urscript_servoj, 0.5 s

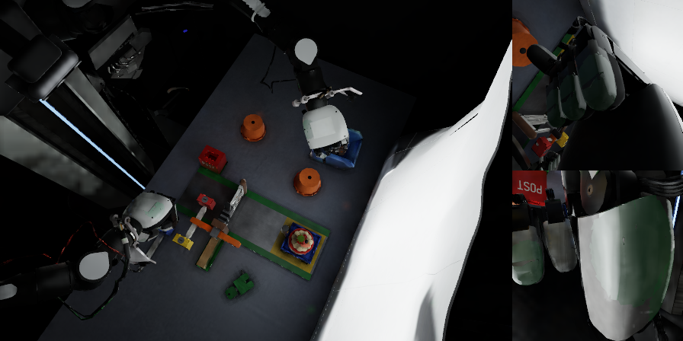R joints -32 -51 48 -96 40 -10, 270 -96 69, -34 -1 -94, 3 -100 0, 20, tips 34 95 72, 35 49 76, 22 75 8, 38 73 -4, 53 71 -16. L joints 15 -56 90 100 -33 -6, 550 290 142, -4 -4 -100, 67 -74 0, 28, tips 27 -101 79, 26 -46 81, 19 -74 16, 35 -73 4, 52 -73 -8. Camera 571 -108 850, -18 32 -93, 87 49 0
servoj([-0.5628, -0.8978, 0.8416, -1.6831, 0.7025, -0.1755]) # right
rq_move(200) # right
set_thumb([0.034, 0.095, 0.072]) # right
set_index([0.035, 0.049, 0.076]) # right
set_middle([0.022, 0.075, 0.008]) # right
set_ring([0.038, 0.073, -0.004]) # right
set_little([0.053, 0.071, -0.016]) # right
servoj([0.2670, -0.9839, 1.5770, 1.7394, -0.5712, -0.1045]) # left
rq_move(179) # left
set_thumb([0.027, -0.101, 0.079]) # left
set_index([0.026, -0.046, 0.081]) # left
set_middle([0.019, -0.074, 0.016]) # left
set_ring([0.035, -0.073, 0.004]) # left
set_little([0.052, -0.073, -0.008]) # left

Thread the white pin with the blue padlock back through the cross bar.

servoj([-0.6233, -0.9399, 0.8766, -1.6128, 0.6772, -0.2560]) # right
rq_move(153) # right
set_thumb([0.034, 0.098, 0.072]) # right
set_index([0.035, 0.046, 0.077]) # right
rq_move(163) # left
set_thumb([0.027, -0.100, 0.079]) # left
